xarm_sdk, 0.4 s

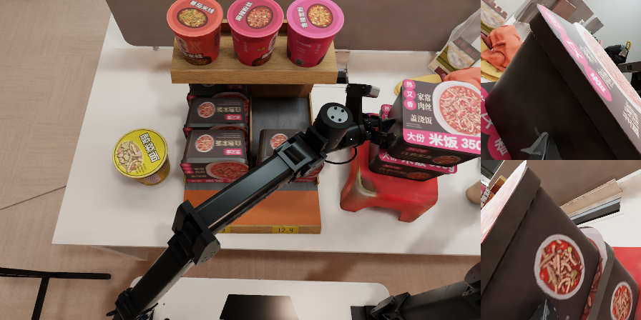R 379 -451 280, 75 61 -26, 27 -65 -71, 0. L 409 -272 284, 36 -92 -13, -60 -34 72, 0. Camera 60 46 873, 39 1 -92, 3 -100 0
right.set_servo_cartesian([379.1, -450.6, 279.6, -110.3, -40.5, -37.6])
right.set_gripper_position(0)
left.set_servo_cartesian([409.2, -272.3, 284.0, 99.9, -42.9, 14.8])
left.set_gripper_position(0)

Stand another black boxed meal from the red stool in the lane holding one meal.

right.set_servo_cartesian([376.2, -424.3, 308.3, -106.4, -41.9, -37.3])
left.set_servo_cartesian([382.3, -280.5, 308.7, 96.2, -44.2, 12.8])
